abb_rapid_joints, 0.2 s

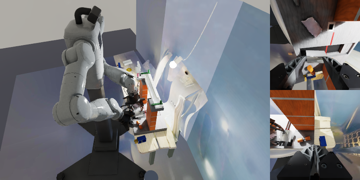R joints -64 -10 -2 -125 75 -4 -40, 256 -251 127, 57 11 -82, 19 -98 0, 0. L joints 98 -92 -56 -92 -111 -36 59, 288 -80 61, 23 -32 -92, 97 19 18, 48. Camera 272 -894 1058, -1 73 -69, 100 1 0
T_ROB_R: MoveAbsJ [-64.3,-9.9,-2.4,-124.9,75.4,-3.7,-39.9], vmax, fine, tool0;
T_ROB_R: g_MoveTo 0.0;
T_ROB_L: MoveAbsJ [97.8,-92.4,-55.7,-91.9,-110.7,-36.4,58.9], vmax, fine, tool0;
T_ROB_L: g_MoveTo 48.1;

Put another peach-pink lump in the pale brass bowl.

T_ROB_L: MoveAbsJ [96.3,-93.1,-56.8,-88.4,-111.9,-35.2,58.6], vmax, fine, tool0;
T_ROB_L: g_MoveTo 4.3;
